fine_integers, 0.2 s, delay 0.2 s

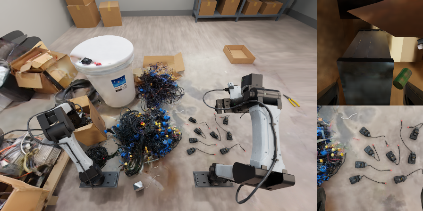R 275 -366 514, 49 -1 -87, 1 -100 1, 98. L 330 555 201, -8 6 -99, 37 -93 -8, 66. Camera -112 -26 1025, 62 1 -78, 0 -100 -1
27505,-36603,51379,30279,174,7946,9819,32961,55501,20109,-30114,-5796,1052,6602

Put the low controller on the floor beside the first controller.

27513,-36606,51397,30275,166,7958,9820,33377,56194,17458,-29986,-5854,543,6618
